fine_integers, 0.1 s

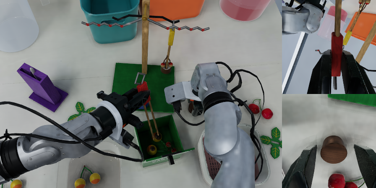R 364 -211 20, -2 0 -100, 100 3 -2, 50. L 320 -59 217, 61 -72 -32, 61 69 -39, 12. Camera 80 -32 682, 45 -4 -89, -9 -100 0
36356,-21055,2005,-21842,-22442,190,4999,31953,-5860,21722,4396,19429,-8642,1165

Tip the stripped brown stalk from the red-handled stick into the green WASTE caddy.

36328,-21067,1994,-21840,-22433,198,5037,32028,-5757,21787,4294,19389,-8680,0
